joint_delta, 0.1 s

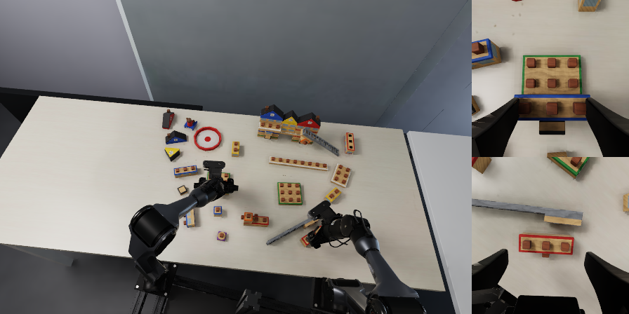R joints 11 69 -28 14 45 -43, 188 -251 91, 20 16 -97, 60 -80 -1, 97. L joints -39 95 -55 27 32 -59, 339 139 65, 47 3 -88, 6 -100 -1, 77. Camera -120 43 1056, 51 3 -86, 10 -99 3

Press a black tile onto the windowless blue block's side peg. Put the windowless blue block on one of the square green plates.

R499493500503503497501 L498509505519495472489
